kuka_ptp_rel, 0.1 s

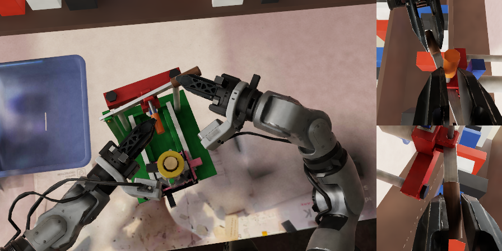R joints -67 -41 18 5 -26 -31 44, 367 4 250, 51 83 -24, -11 33 94, 16. L joints -74 99 -72 -41 -2 6 17, 305 66 225, 71 -71 3, 2 -3 -100, 12. Camera 107 22 899, 27 -3 -96, -9 -100 0

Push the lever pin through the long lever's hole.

R: GRIP(0.0)
L: PTP_REL {A1 -0.03, A2 -0.23, A3 0.02, A4 0.69, A5 0.01, A6 -0.41, A7 -0.09}
L: GRIP(0.0)
